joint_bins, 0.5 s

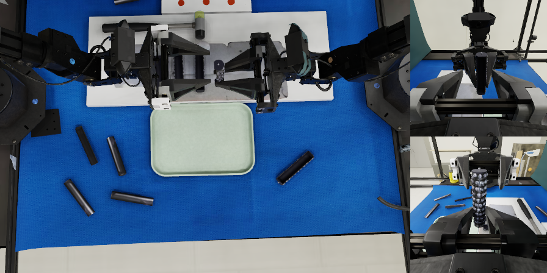R joints 0 6 57 -2 -60 2, -7 -33 170, -3 100 -4, 100 3 -1, 19. L joints 1 3 51 2 -54 -2, 1 7 207, 0 -100 0, -100 0 1, 50. Camera -268 10 925, 19 -1 -98, -4 -100 0

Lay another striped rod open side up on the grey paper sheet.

128 135 115 130 134 126 24 129 127 130 129 128 127 204
